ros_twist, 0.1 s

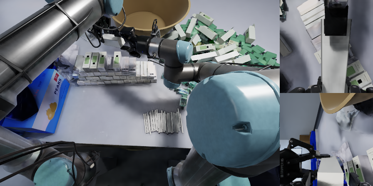R 549 114 295, 45 85 -27, -13 -23 -96, 68. L 590 196 278, 0 0 -100, -89 46 0, 37. Camera 76 1 750, 42 3 -91, 3 -100 -2

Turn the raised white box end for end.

right_twist: {linear: {x: 0.000, y: 0.000, z: 0.000}, angular: {x: 0.00, y: 0.00, z: 0.00}}
right_gripper: {position: 0.028}
left_twist: {linear: {x: 0.000, y: 0.000, z: 0.000}, angular: {x: 0.00, y: 0.00, z: 0.00}}
left_gripper: {position: 0.000}
